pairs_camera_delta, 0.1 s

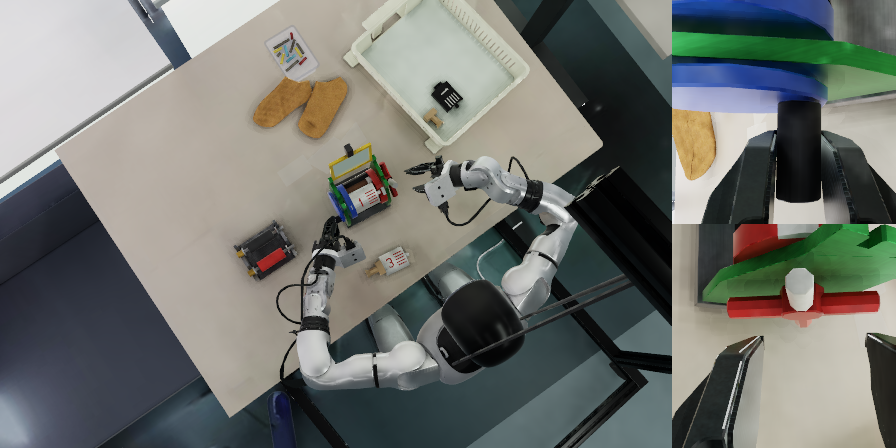R 175 -97 1345, -75 4 66, -40 -82 -41, 37. L -6 -3 1417, 18 -82 54, 25 57 78, 16. Camera 1474, 0 -13 -99

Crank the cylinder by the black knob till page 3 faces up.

R: position x=+0 y=+0 z=+0 grip=+1 | L: position x=-2 y=+0 z=+1 rotation rx=-0.6 ry=-0.6 rz=+0.0 grip=-5
